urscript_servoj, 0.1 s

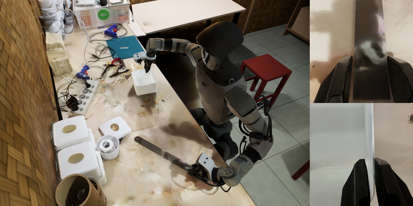R joints 2 -64 -29 7 10 75 62, 143 -424 71, 23 -3 -97, -15 -99 -1, 6. L joints 17 29 20 -9 -3 0 -69, 165 183 9, 46 -68 -58, -83 -56 0, 32. Camera 465 513 855, -25 -64 -73, -93 37 0
servoj([0.0422, -1.1164, -0.5149, 0.1143, 0.1818, 1.3120, 1.0810]) # right
rq_move(236) # right
servoj([0.2924, 0.5103, 0.3577, -0.1648, -0.0484, 0.0032, -1.2074]) # left
rq_move(156) # left

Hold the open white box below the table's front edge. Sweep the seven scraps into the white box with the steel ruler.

servoj([0.2434, -1.1082, -0.6840, -0.0500, 0.1963, 1.3370, 1.1432]) # right
rq_move(255) # right
servoj([0.2192, 0.5825, 0.3467, -0.1600, -0.0702, 0.0428, -1.2795]) # left
rq_move(255) # left
